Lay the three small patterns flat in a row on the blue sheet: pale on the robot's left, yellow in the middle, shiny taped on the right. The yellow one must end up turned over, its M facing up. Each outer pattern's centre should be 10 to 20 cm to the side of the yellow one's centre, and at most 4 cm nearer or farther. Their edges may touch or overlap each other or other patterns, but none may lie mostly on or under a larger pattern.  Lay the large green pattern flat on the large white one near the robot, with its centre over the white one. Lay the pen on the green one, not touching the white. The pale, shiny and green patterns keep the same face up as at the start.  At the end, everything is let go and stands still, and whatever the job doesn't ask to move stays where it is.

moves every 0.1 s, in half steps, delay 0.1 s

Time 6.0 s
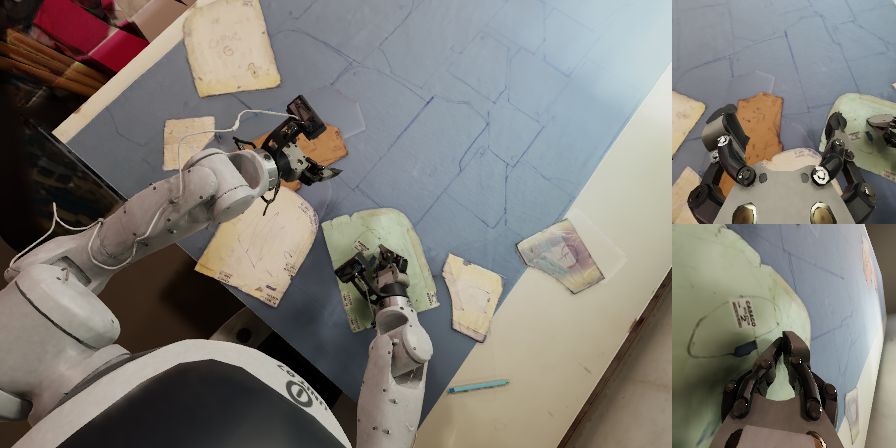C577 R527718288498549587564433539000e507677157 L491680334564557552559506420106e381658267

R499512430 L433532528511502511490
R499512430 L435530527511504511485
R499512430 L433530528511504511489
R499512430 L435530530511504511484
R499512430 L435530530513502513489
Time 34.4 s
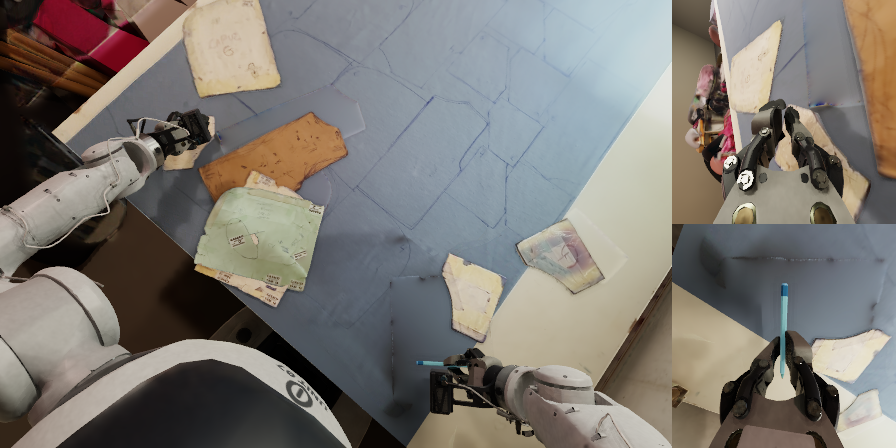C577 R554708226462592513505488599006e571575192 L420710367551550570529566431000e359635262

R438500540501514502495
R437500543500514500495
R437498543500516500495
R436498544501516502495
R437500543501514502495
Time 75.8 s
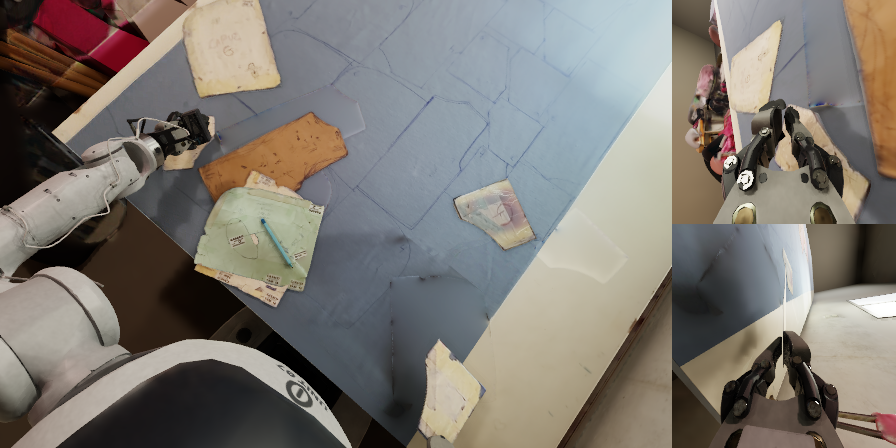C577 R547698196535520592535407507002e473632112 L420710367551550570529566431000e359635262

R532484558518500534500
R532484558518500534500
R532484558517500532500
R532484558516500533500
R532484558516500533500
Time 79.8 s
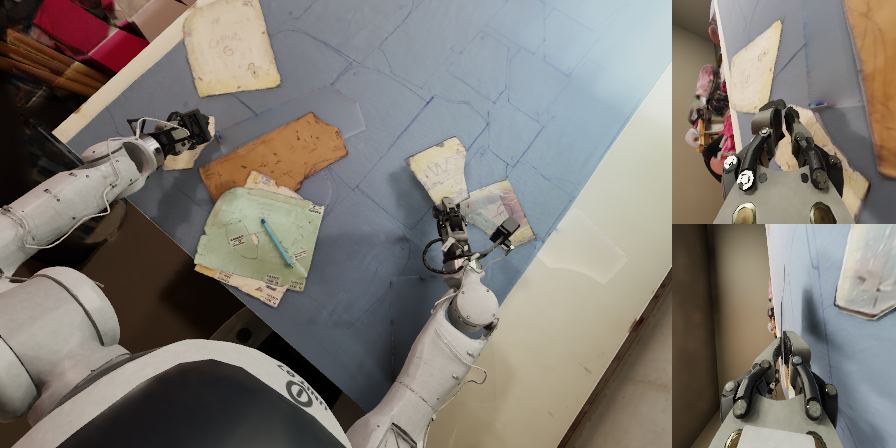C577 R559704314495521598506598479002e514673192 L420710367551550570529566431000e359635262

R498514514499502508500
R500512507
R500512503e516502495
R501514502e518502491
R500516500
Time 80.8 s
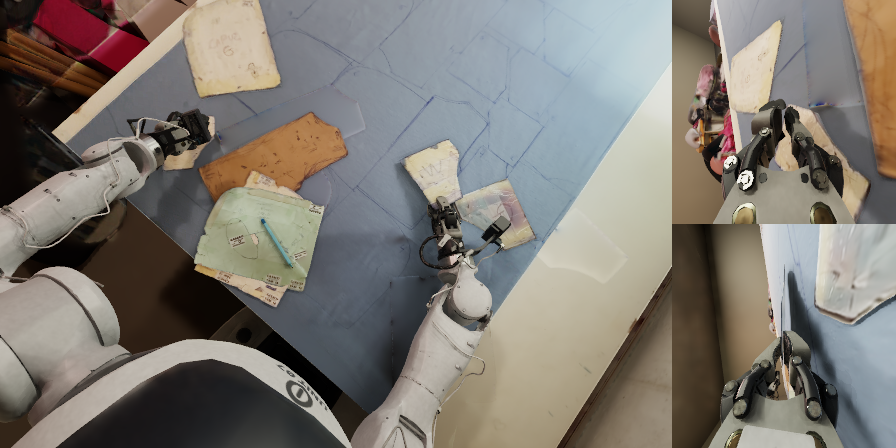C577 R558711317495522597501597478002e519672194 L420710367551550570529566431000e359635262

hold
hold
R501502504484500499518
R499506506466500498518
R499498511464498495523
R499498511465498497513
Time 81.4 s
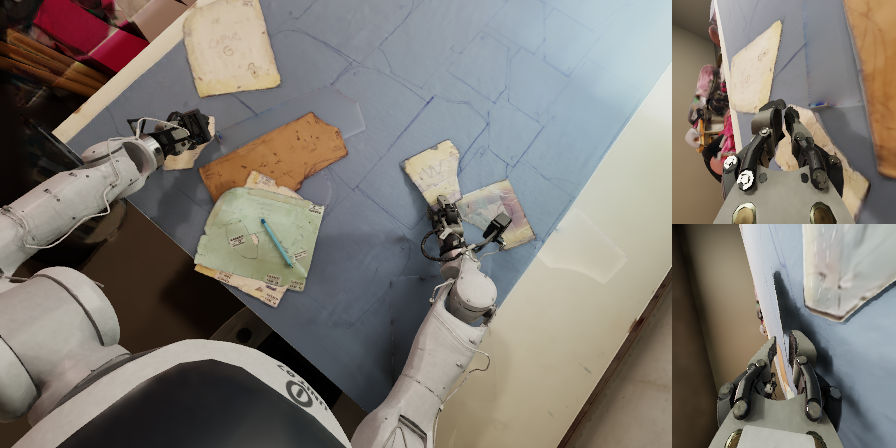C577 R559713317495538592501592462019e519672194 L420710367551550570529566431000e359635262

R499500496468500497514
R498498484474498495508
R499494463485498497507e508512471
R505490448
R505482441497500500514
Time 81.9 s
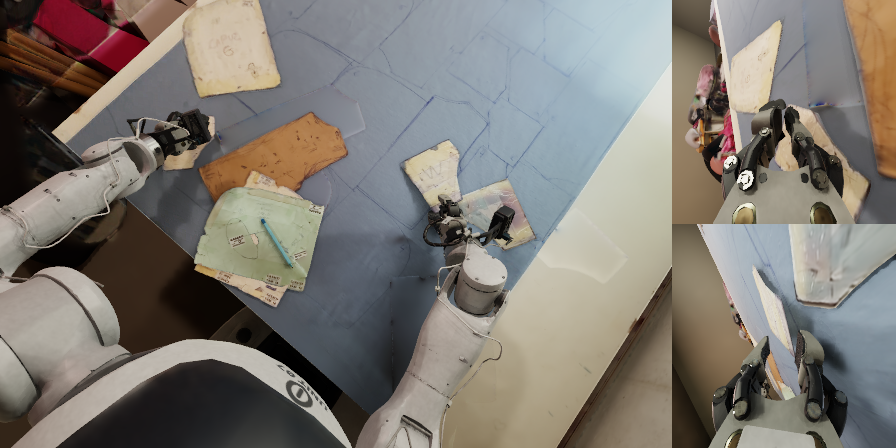C577 R559712312496558581503582442037e521672194 L420710367551550570529566431000e359635262

R502468443498500501513
R505450451500500500523
R508448454499500498517
R509444456500500497525
R508444454500500500517
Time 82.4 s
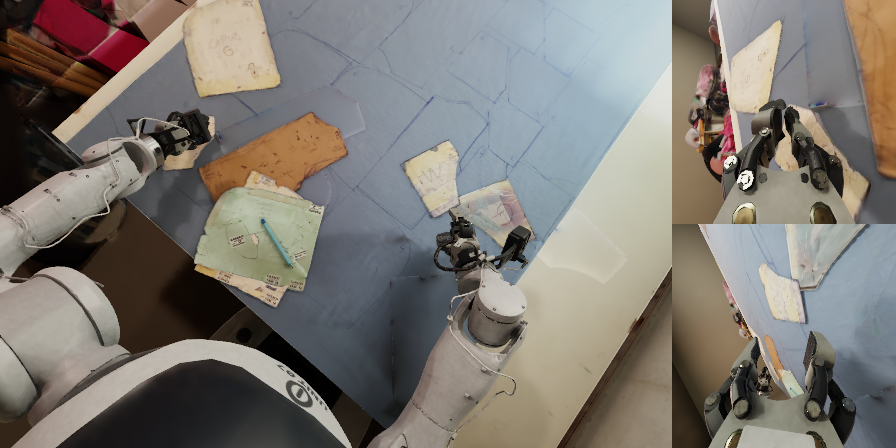C577 R561702299496559581503581441067e521675184 L420710367551550570529566431000e359635262

R505470471500500500510
R507492490e492502499
R500504497e488500504
hold
hold
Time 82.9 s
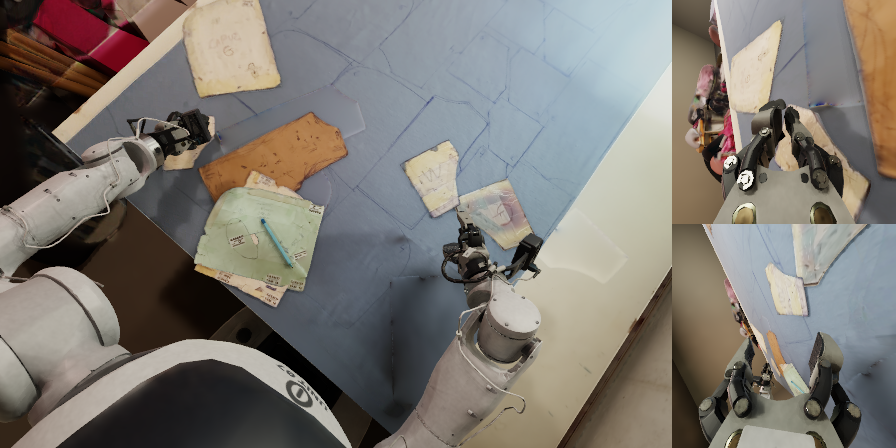C577 R562696295496558581503581442080e521676181 L420710367551550570529566431000e359635262

R499504498
hold
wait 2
L498506501
L498512501
L498514501
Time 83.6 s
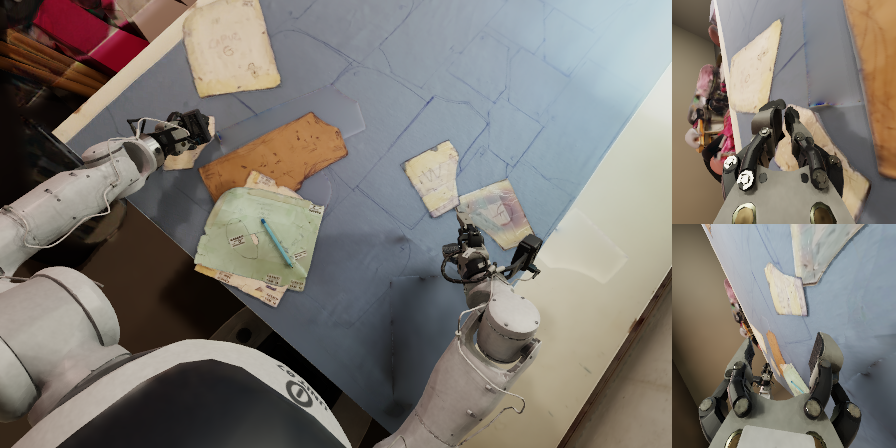C577 R562696295496559581503581441080e521676181 L420711367551550570529566431000e359636262

L500512503
L498514504
L500512503
L498514501
L500514500
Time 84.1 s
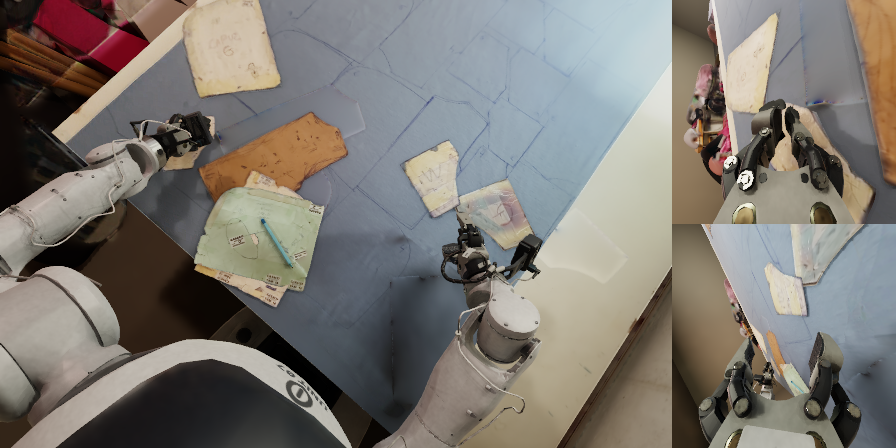C577 R562696295496559581503581441080e521676181 L420714367551551570529566431000e360637263

L498512501
L500512500
L500512500
L500512500
L501512502
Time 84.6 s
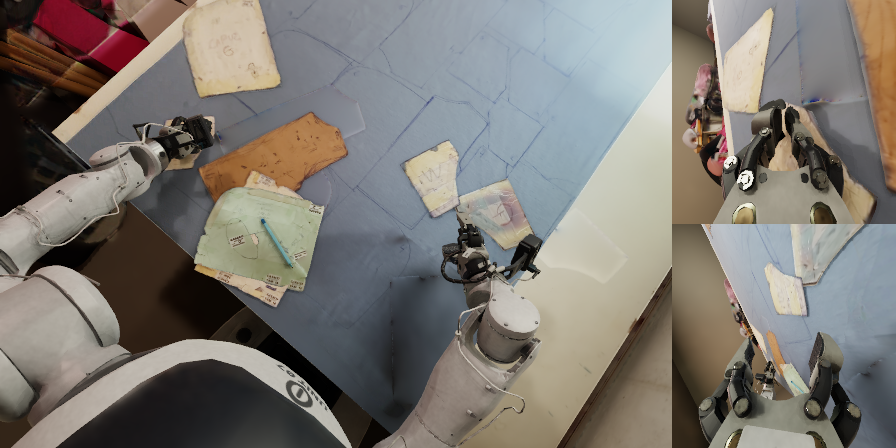C577 R562696295496559581503581441080e521676181 L419717367551551570529566431000e362639263

L500512500
L500510500
L500512500
L499516498
L500500500
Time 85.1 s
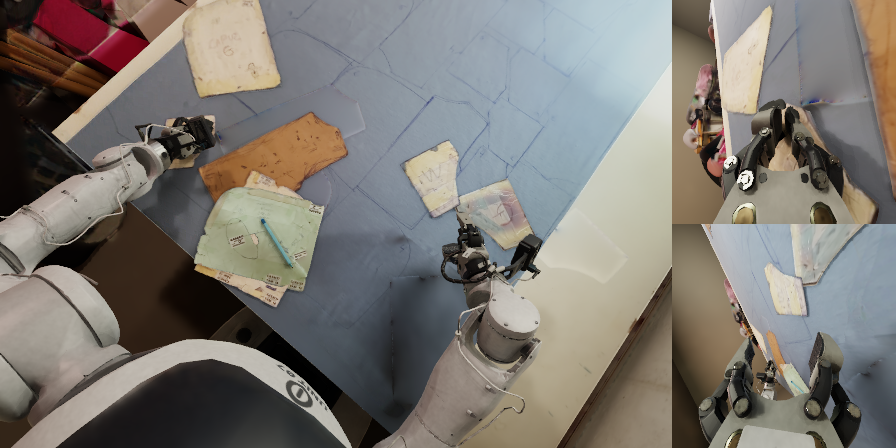C577 R562696295496559581503581441080e521676181 L420719368551549570530567432000e363641264

L500500500500500500500
hold
hold
hold
R512494476500500500505 L494510492
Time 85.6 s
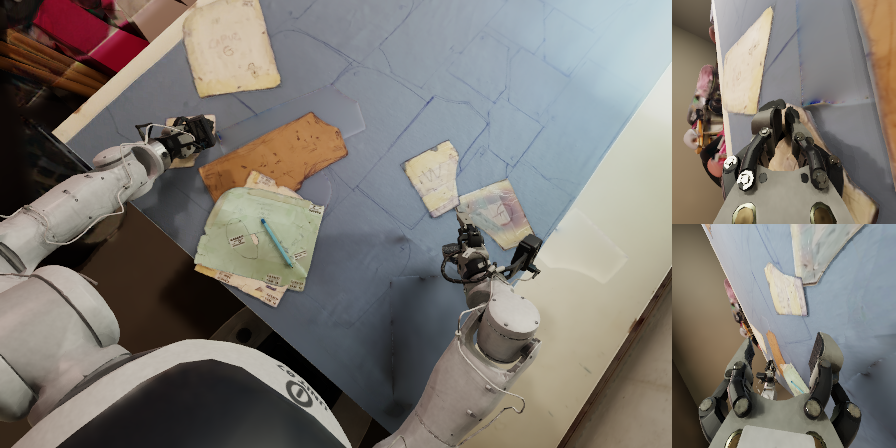C577 R562696295496559581503581441080e521676180 L420719369551549571530567432000e363641264

R526490452500500500505 L488516484497500500500
R538488441499502498509 L473516468
R536488442500502500506 L459516453
R533486442500500500509e502504473 L453514445
R535488440500500500506e501502474 L453516442495498504500
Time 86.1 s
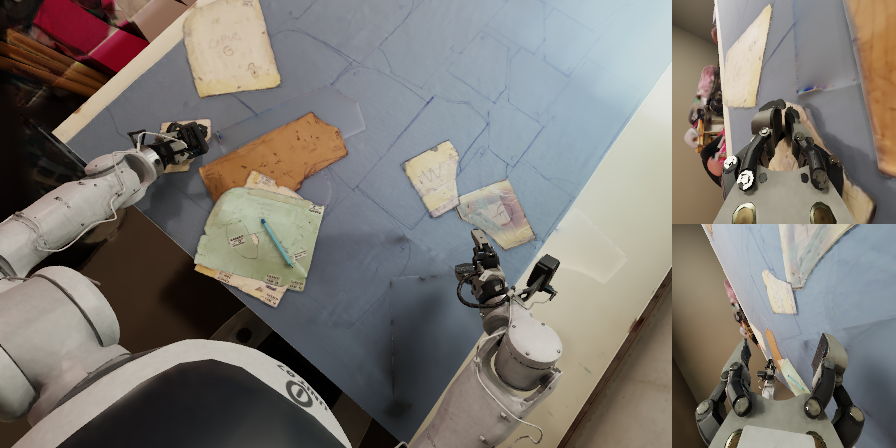C577 R568694283495559581503581441091e523677173 L415718364552548571530567433000e361639261

R535486443502502499509 L453516442495498504500
R535486443500502497506 L455514444
R535486443500500500508 L453514445
R535486443500500500506 L452514444
R536486442500502497509 L452514444
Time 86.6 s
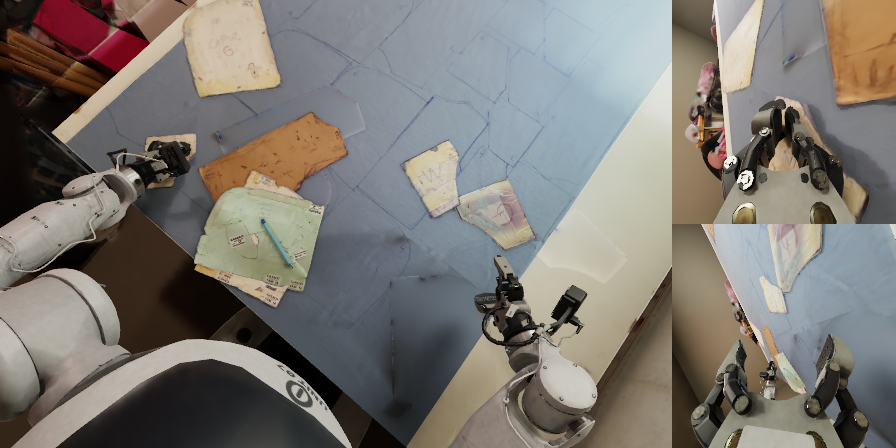C577 R576691269495559581503581441103e525677166 L406718353551548571530567433000e356633253

R533486444500502497506 L456514446
R520492464 L468514462
R507496487 L470514465
Re513496485 L468514462
R498496501e515494483 L468514462
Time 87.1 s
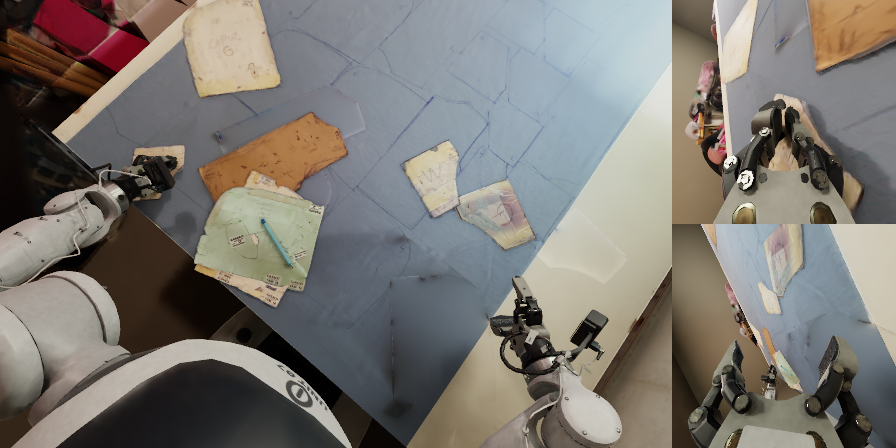C577 R581690260496559581503581441110e527676160 L399718344552548571530567433000e354629247

L478514471
L481514475
L479514473
L479514473
L481514475
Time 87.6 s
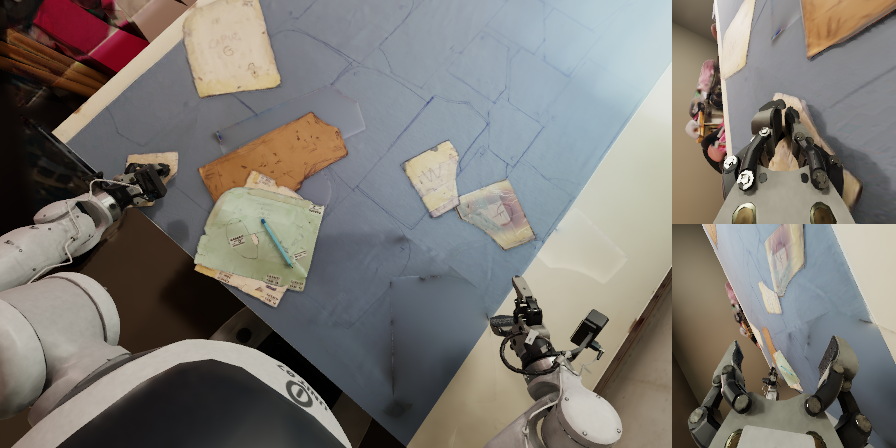C577 R581689260496559581503581441110e528676159 L395718340552548571530568433000e353627244

Re511496489 L482514476
Re511496489 L480514477
L480514477
L483514481
L488514484
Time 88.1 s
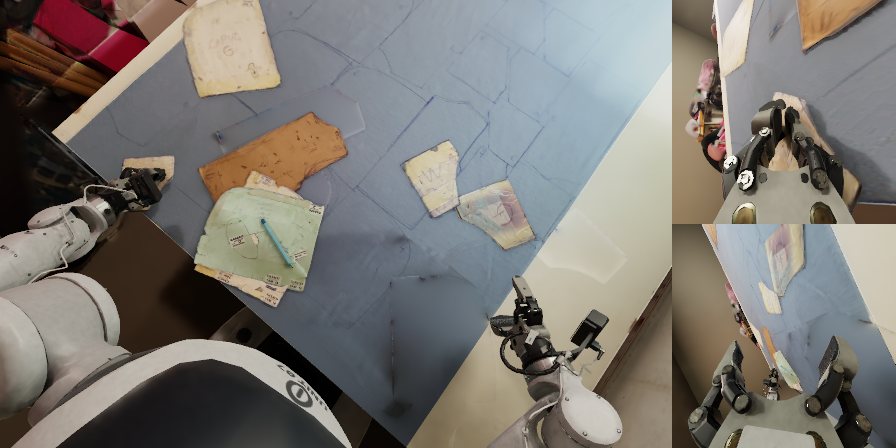C577 R581689260496559581503581441110e530676157 L393719337552548571530567433000e353626243

L490514487
L490514487
L490514487
L490514487
L490514487
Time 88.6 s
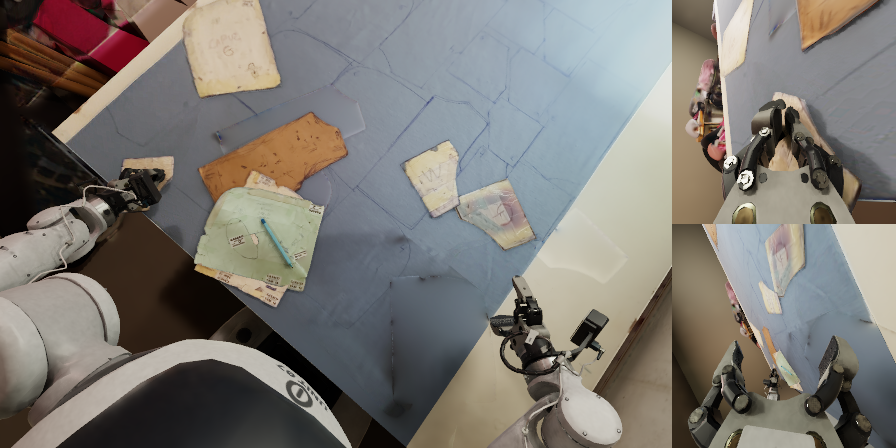C577 R581689260496559581503581441110e530676157 L393719337552548571530567433000e353626242

L490514487
L490514487
L480514477
L472514466
L475486471
L484458482
L484446489508508507515
L475454487517518515515
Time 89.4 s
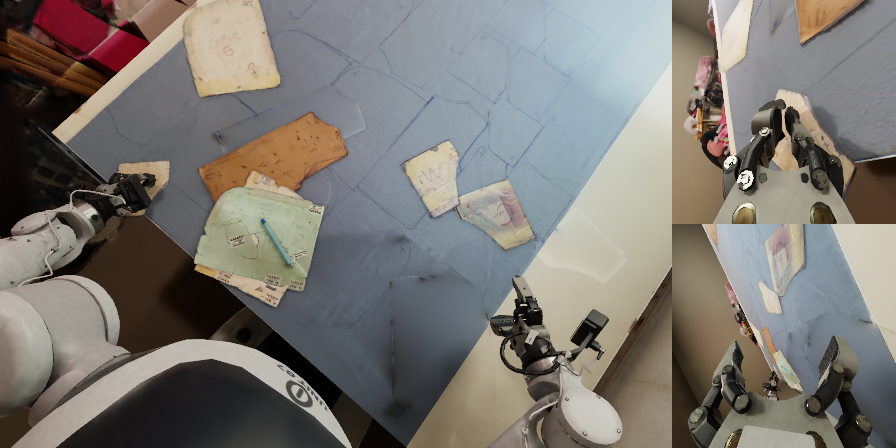C577 R581689260496559581503581441110e530676157 L389714333551550570528567432002e351620239

L461474479520520520528
L461482479523520520519
L457490473523518520524e503502475
L455492471524518522515e505506471
L452498464525518519514
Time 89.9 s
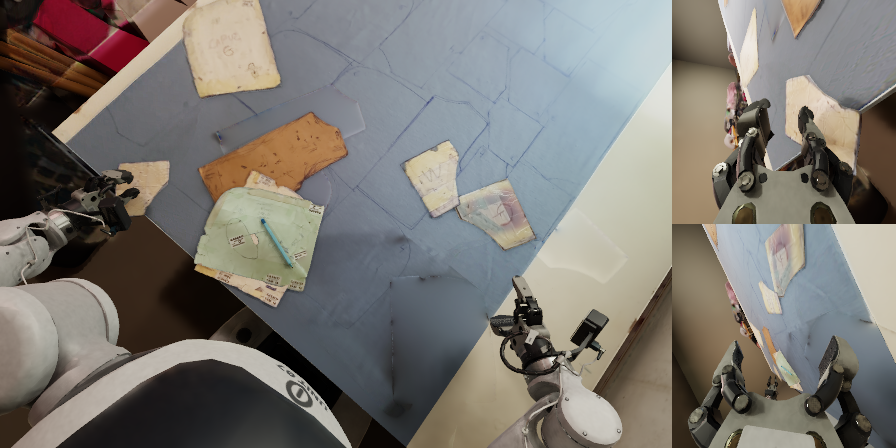C577 R581689260496559581503581441110e530676157 L380708327556545569503583444039e351616235

L454502457523518517508
L453512448521514517500
L456514446518514514500
L459518446518512514500
L458522449518512514500e518540474
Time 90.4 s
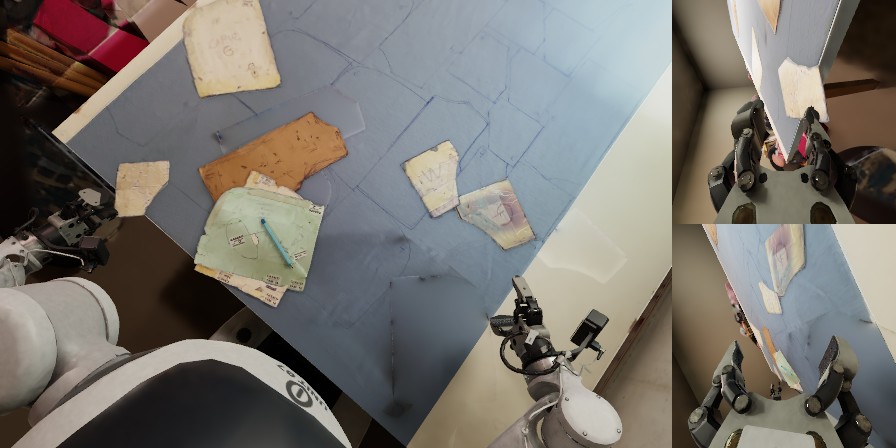C577 R581689260496559581503581441110e530676157 L369709314561539569482591464050e352620230

L473540465512508509500e522558486
L483556491509502506500
L497536502
L510522513
L520520523e513530500
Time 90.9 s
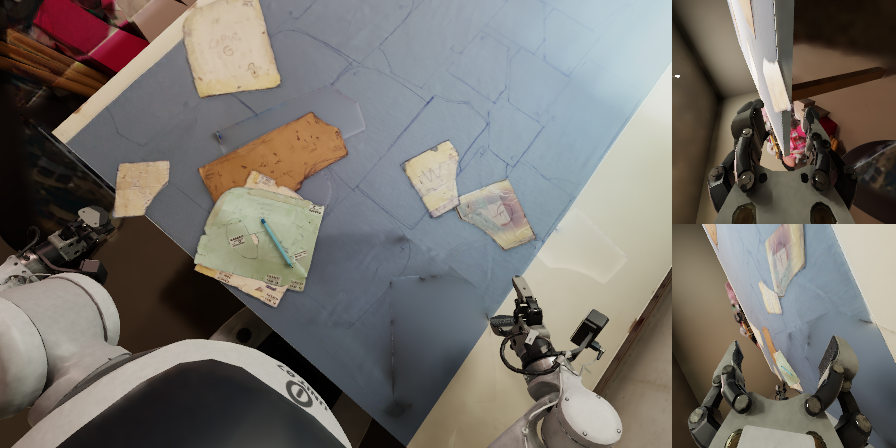C577 R581689260496559581503581441110e530676157 L365718308562538568475593472050e357631229

L516514521e515528496
L513500523
L515498523
L520496523
L514496515
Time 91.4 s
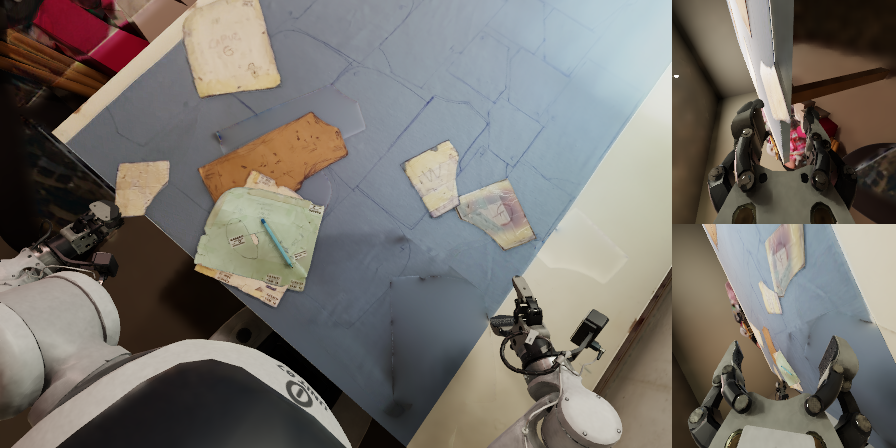C577 R581689260496559581503581441110e530676157 L369720313562538569475593472050e359635229

L511498511e508510494
L510500513e508512494
L509496516
L511496514
L511498514
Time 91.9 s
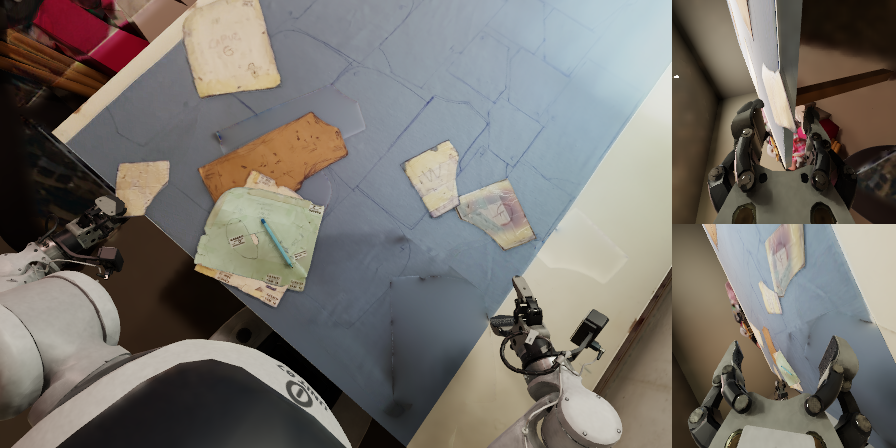C577 R581689260496559581503581441110e530676157 L372720316562538568475593472050e359636229

L510498513
L506498508
L504498505
L502498503
hold
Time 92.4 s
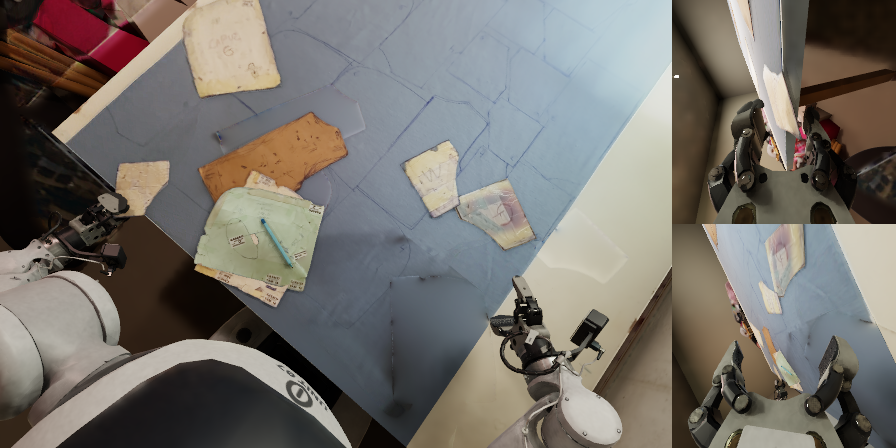C577 R581689260496559581503581441110e530676157 L373720317562537569475593473050e359636229

hold
hold
hold
L498500501498500501460
L498500501498500501460
L500500500500500500463
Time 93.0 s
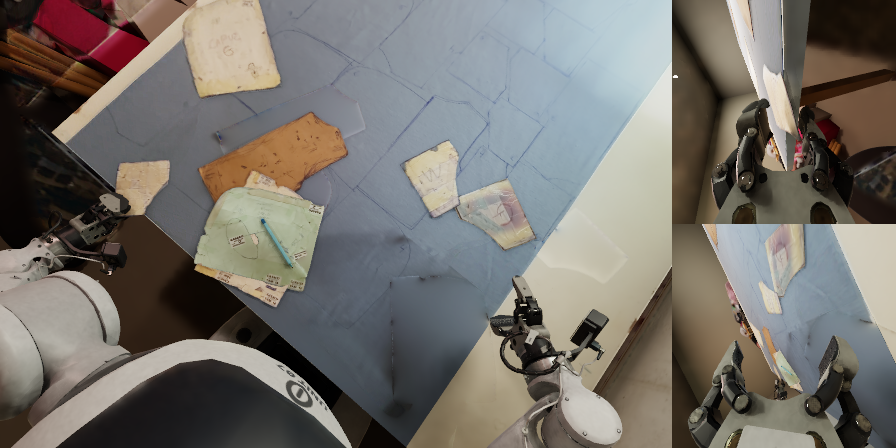C577 R581689260496559581503581441110e530676157 L373720318562538568474593472028e359636229

L500500500500500500482
L500504497499500498490
L500504497499500498490
L499504498498500501491
L502476499
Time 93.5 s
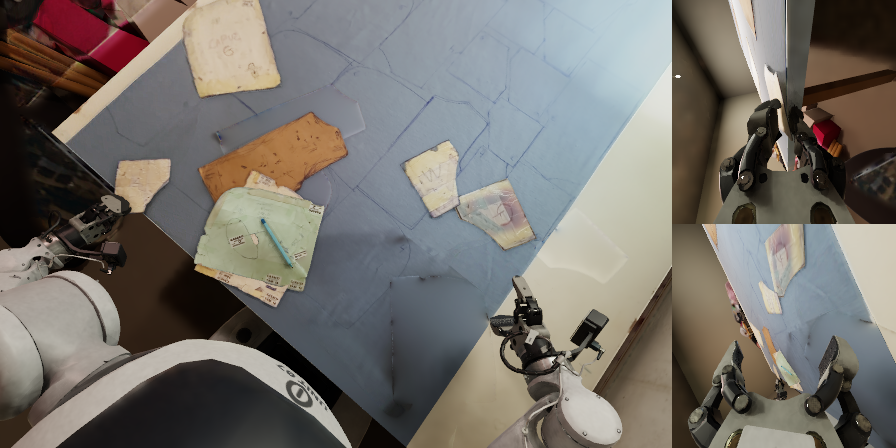C577 R581689260496559581503581441110e530676157 L373720318563537569475593473011e359636229

L506446501
L518436507505504494493
L529440508510506490500
L537444512515506486500
L541442514518508484500
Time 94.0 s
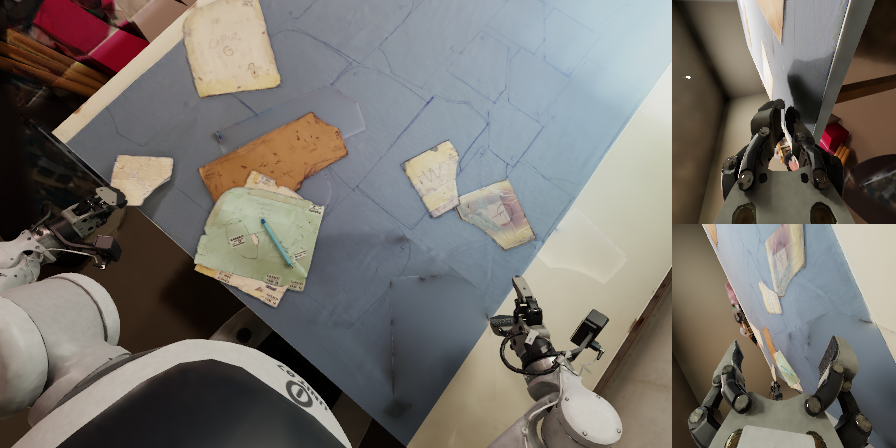C577 R581689260496559581503581441110e530676157 L378707320566531568479595478002e357630226

L526466511510504490500
L509488506
hold
hold
hold
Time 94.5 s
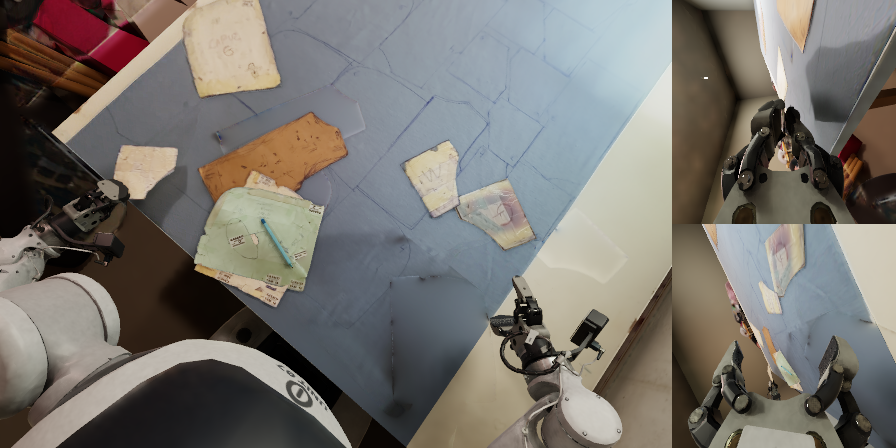C577 R581689260496559581503581441110e530676157 L382701322570523568484597484002e358631226

L528498507
L554498511500502500499
L573496510
L571496511
L574496511500504500499
L574496511
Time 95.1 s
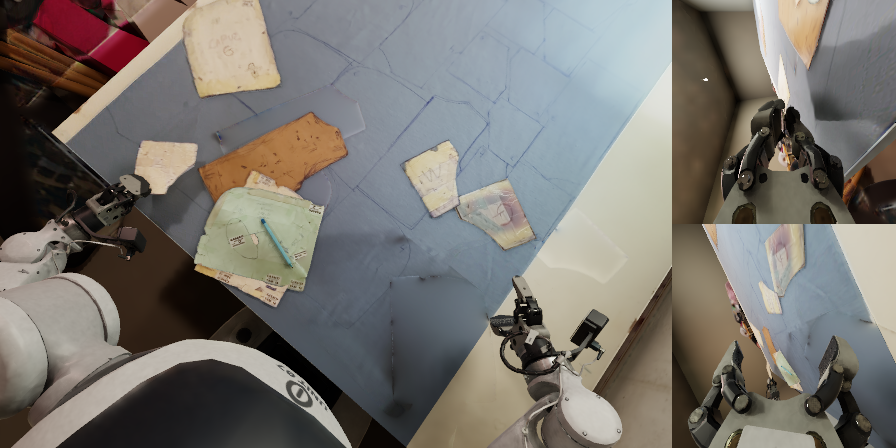C577 R581689260496559581503581441110e530676157 L395701325570524568483597484002e358631225

L573494512500504497500
L574494511
L573496512500504500500
L574496511
L574494514502504499500
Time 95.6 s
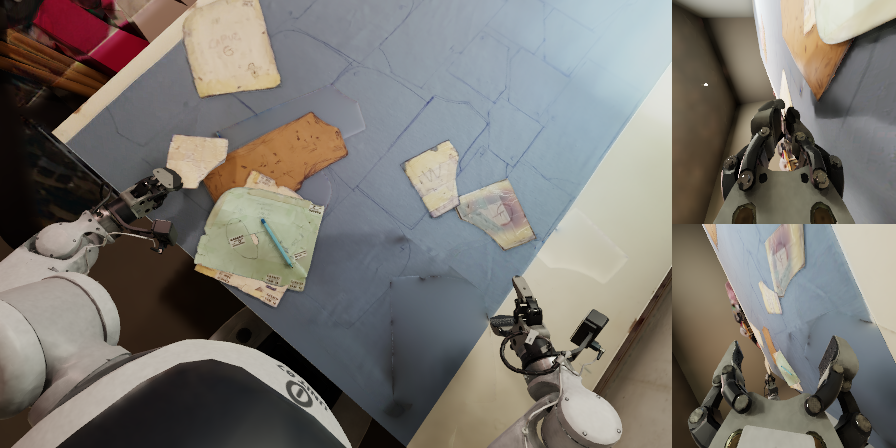C577 R581689260496559581503581441110e530676157 L413701328571524566482597484002e359634226

L575494513500506497500
L574496514
L574496514
L575494513502504499500e503518528
L575494513e503518530
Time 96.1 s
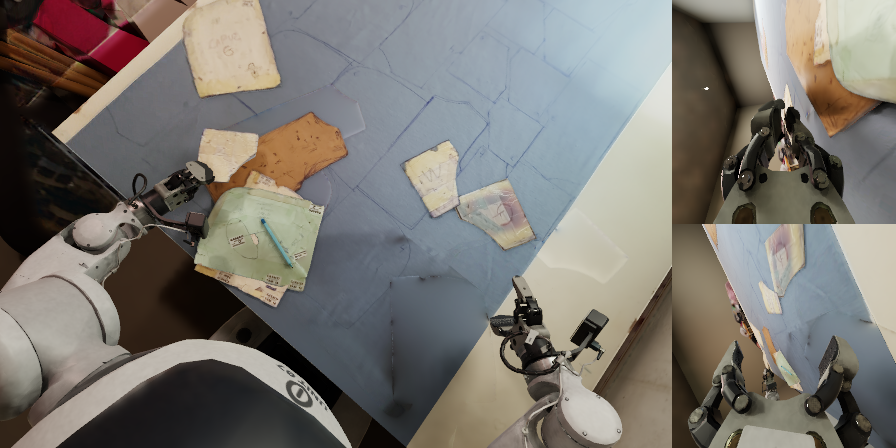C577 R581689260496559581503581441110e530676157 L430700331572524565482597484002e361640229

L574498511500506500500
L574498511
L575494513
L575494513502504499500
L575496513
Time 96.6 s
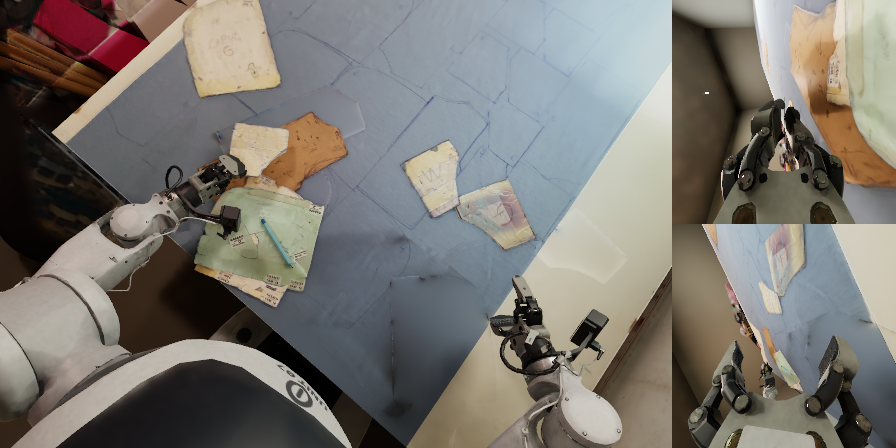C577 R581689260496559581503581441110e530676157 L448700334574524563481597484002e364646236

L573498512500504500500
L573496512
L574496514502504499500
L575496513502506499500
L573500512e527526542
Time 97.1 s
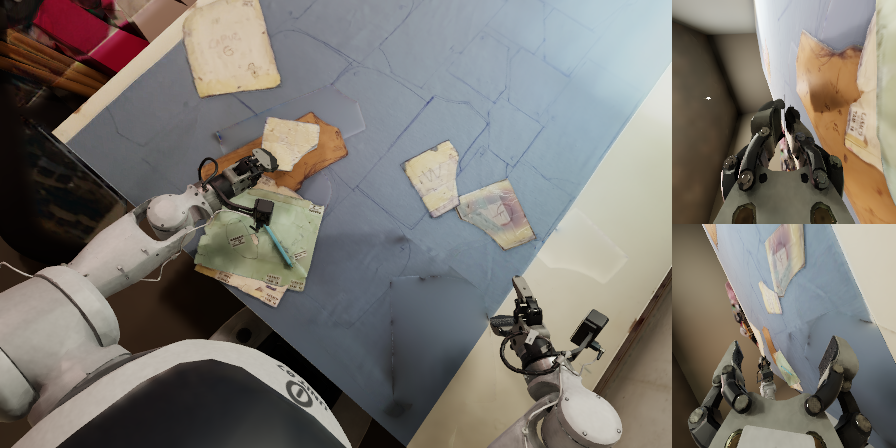C577 R581689260496559581503581441110e530676157 L466700338576525561481597485002e371654243

L571500514e529524541
L573502512500504500500
L573500512
L572500515500504500500
L573500512
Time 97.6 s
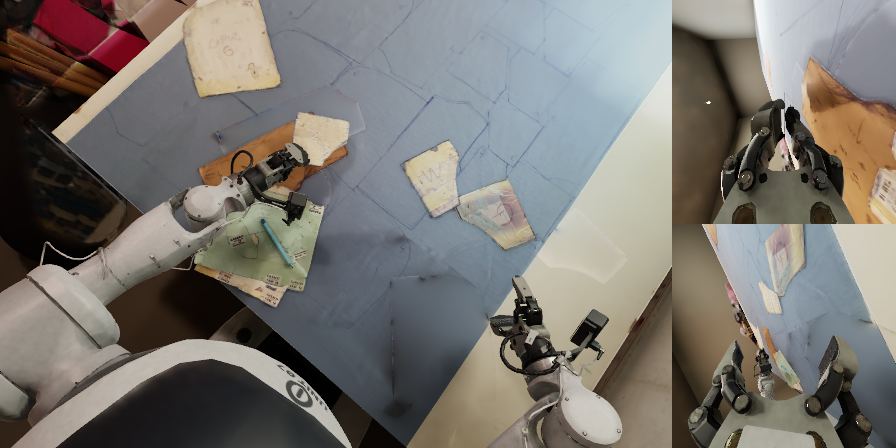C577 R581689260496559581503581441110e530676157 L483701341577525559480597485002e379660252

L571500514
L573502512500504497500e541514547
L572502515e540510552
L571502514
L573502512501504502500
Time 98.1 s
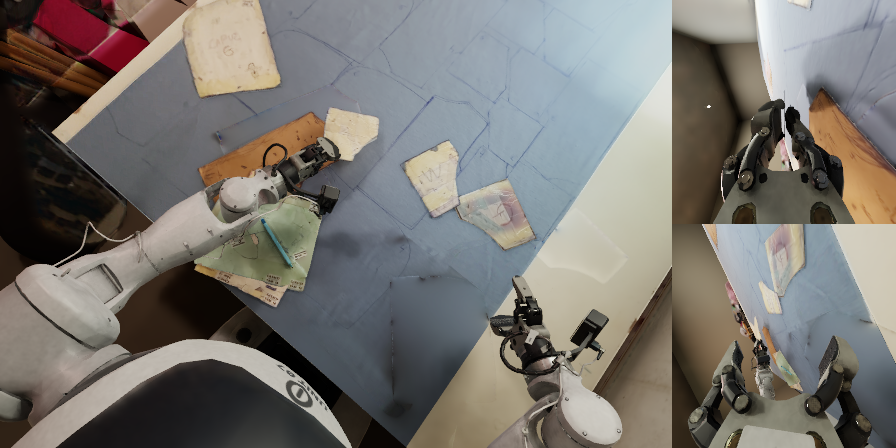C577 R581689260496559581503581441110e530676157 L500702344578524557480597485002e390665261

L573502512
L572500515500504500500
L570502512e550500542
L561502511e543496543
L544500509
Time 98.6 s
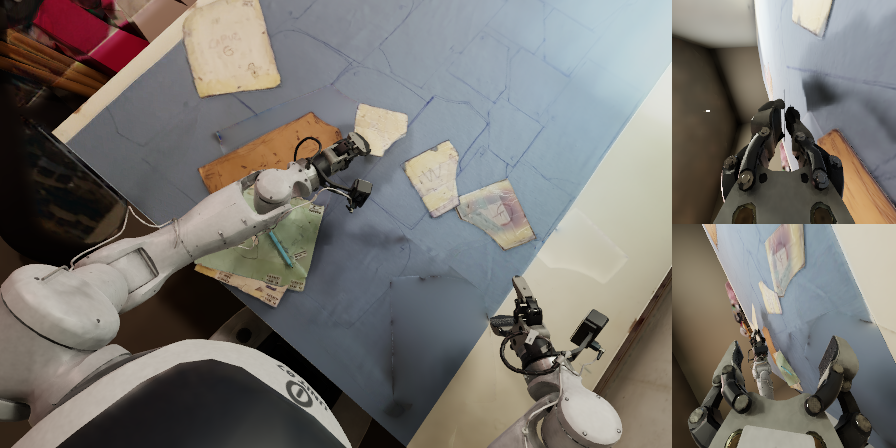C577 R581689260496559581503581441110e530676157 L518703347579525555480597485002e403668268

L532510508
L526518505500502500500
L521520501
L516510501
L508512501e505494516
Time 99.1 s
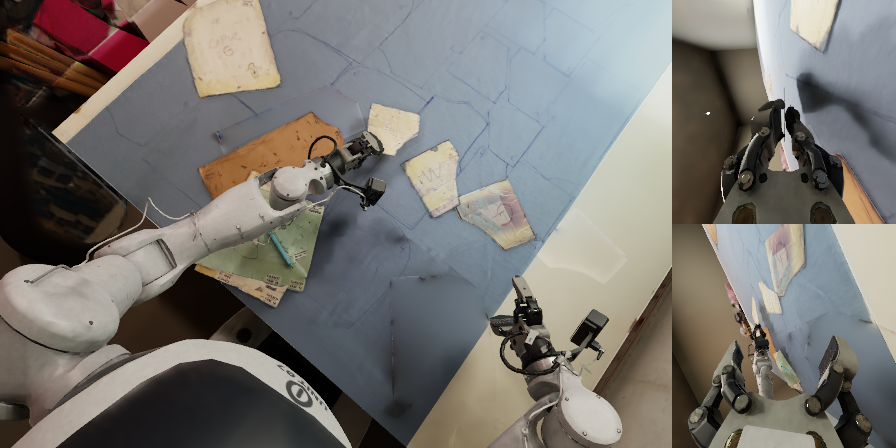C577 R581689260496559581503581441110e530676157 L524706349580525555479597485002e410668272

L504512499e501494517
L498516501
L500514500
L501514502
L504512499
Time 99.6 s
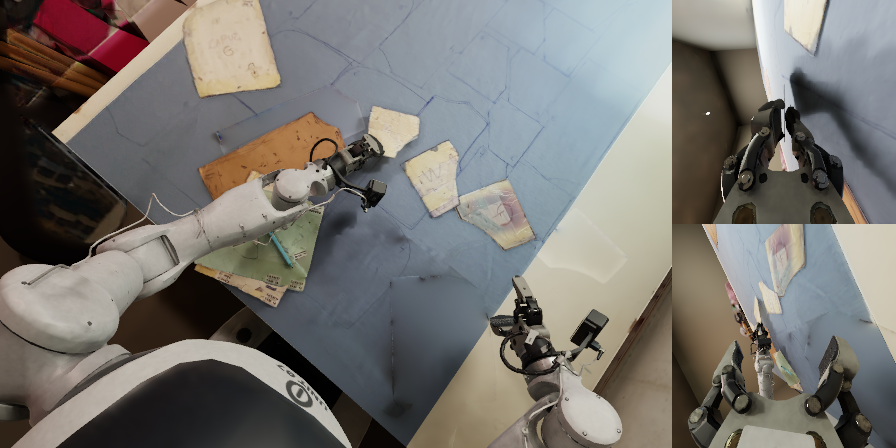C577 R581689260496559581503581441110e530676157 L525710349580525555479597485002e411667274

L502506499
hold
hold
hold
L504502499493502513517
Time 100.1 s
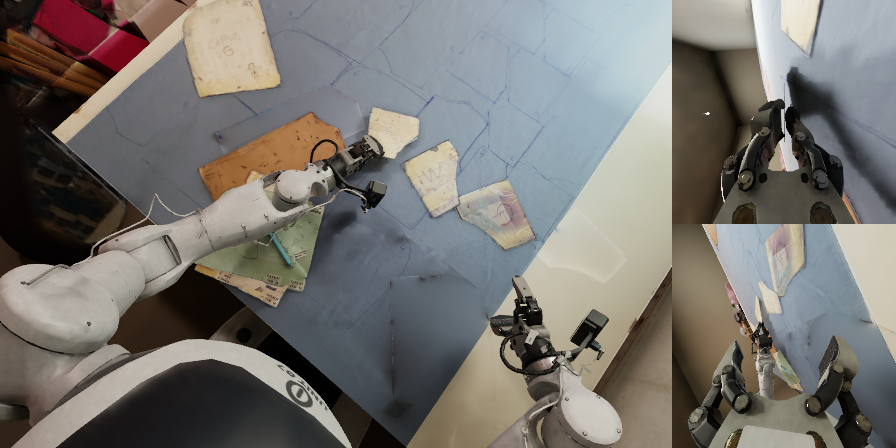C577 R581689260496559581503581441110e530676157 L525711349580525555479597485002e412667274

L506506501482502526517
L506498508480500530524
L506498511480500530515
L493498500485500524514
L478496491491500517508
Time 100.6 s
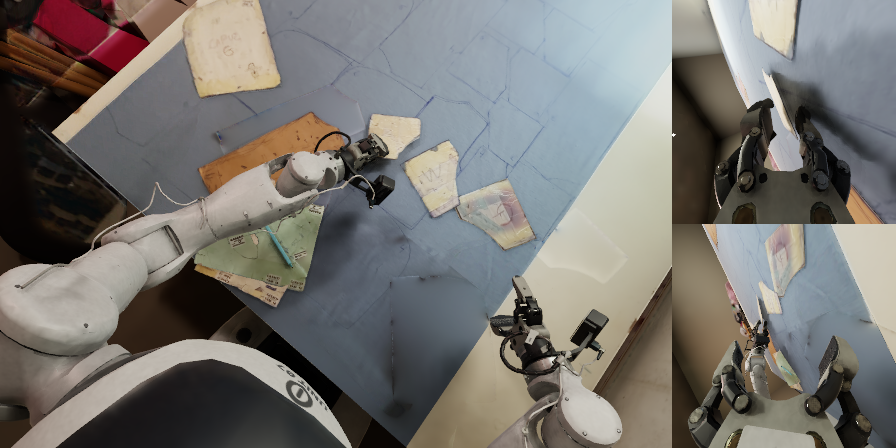C577 R581689260496559581503581441110e530676157 L526714348571552547457585470030e413665278

L461496482493500510507
L449492479
L440480488500498503512
L439468496500498503510
L444454505501500502517
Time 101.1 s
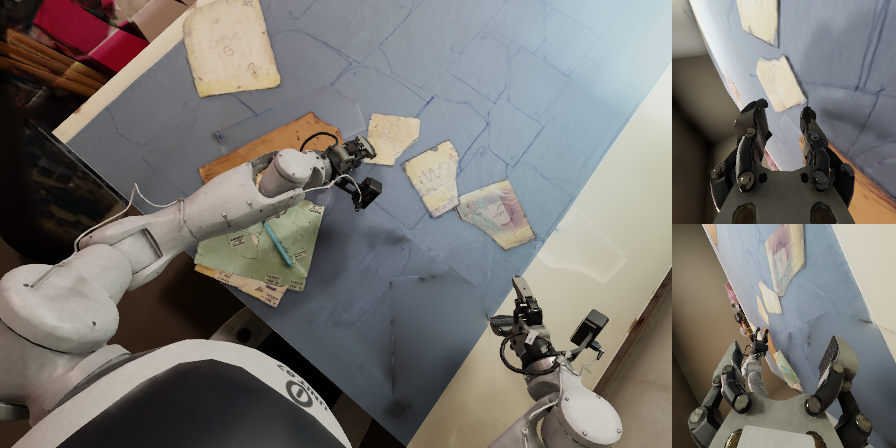C577 R581689260496559581503581441110e530676157 L515711344567559545451581467044e404664277

L444454510501500502512e442476509
L444454510500500500518
L443454511501500502512
L444454510501500502518
L444452510502500499513
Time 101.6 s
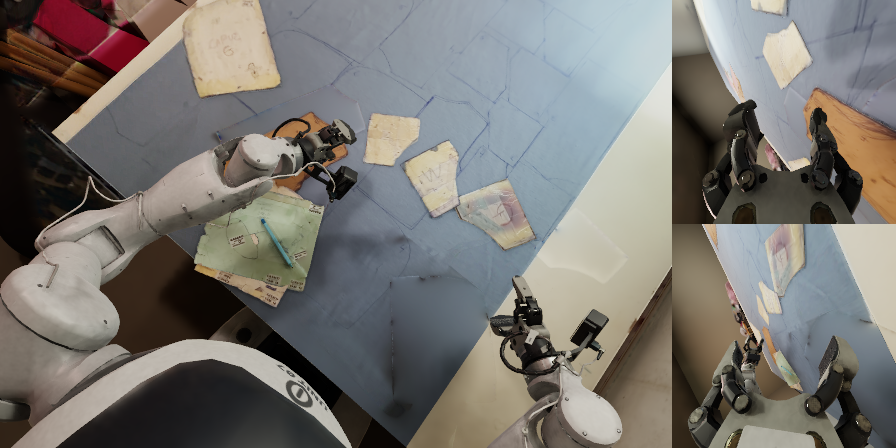C577 R581689260496559581503581441110e530676157 L502699346567559545451581467070e391659278

L465472507500500500508
L487494503
hold
hold
hold
